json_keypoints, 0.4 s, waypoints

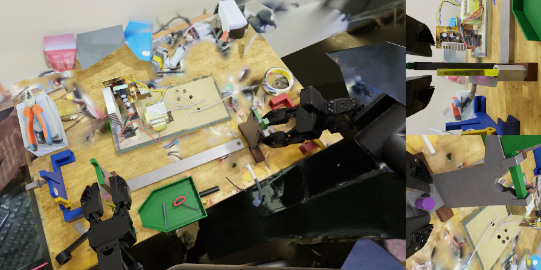R 471 -223 43, 26 72 -64, 94 -34 0, 34. L 373 212 153, 93 17 -34, -18 98 0, 29. Camera 157 24 823, 40 -9 -91, -21 -98 0
{"right": {"points": [440.0, -309.7, 120.1, 445.9, -213.9, 43.1, 497.0, -232.4, 43.2]}, "left": {"points": [262.4, 192.5, 194.3, 369.2, 236.4, 153.3, 377.7, 188.3, 153.3]}}

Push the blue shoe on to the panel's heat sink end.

{"right": {"points": [436.9, -316.9, 125.9, 441.7, -220.8, 48.8, 494.7, -239.9, 48.9]}, "left": {"points": [250.2, 191.0, 198.9, 356.6, 236.3, 157.9, 365.7, 185.4, 157.9]}}
